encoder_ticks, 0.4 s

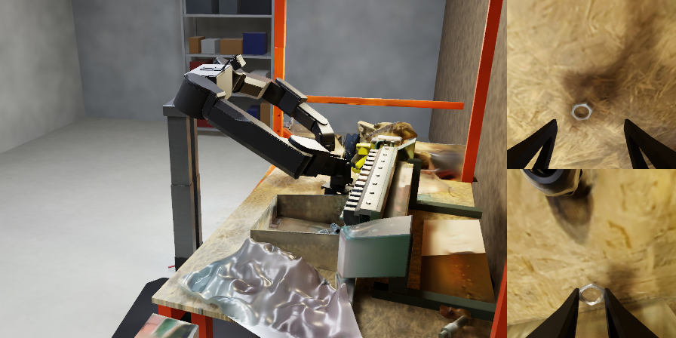R joints -62 10 94 -63 -68 3 72, 579 -12 37, -3 -2 -100, 87 -48 -2, 26. L joints 58 -53 -89 76 62 -31 -56, 522 338 43, -3 -6 -100, -86 -51 6, 69. Torso joints 37. Base. Camera 532 -1683 797, -15 93 -34, 99 16 0
1342,2165,3116,1328,1272,2087,2869,26,2709,1442,1036,2908,2754,1693,1407,69,37,0,0,2048

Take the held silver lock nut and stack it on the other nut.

1303,2181,3096,1250,1255,2064,2889,0,2714,1420,1055,2890,2834,1615,1447,70,37,0,0,2048
